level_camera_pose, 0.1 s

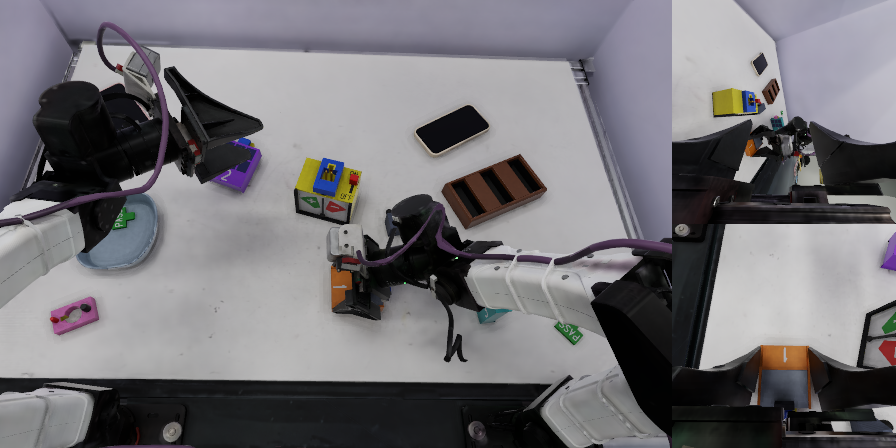R 25 670 216, -86 51 -3, -3 0 100, 72. L -109 471 358, 80 16 58, 31 -93 -17, 95. Camera 698, 3 90 44, 100 -3 0
R506668304414551497497500600072 L473618339580516558531407483095

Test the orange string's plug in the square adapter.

R506668304414551497498501600095
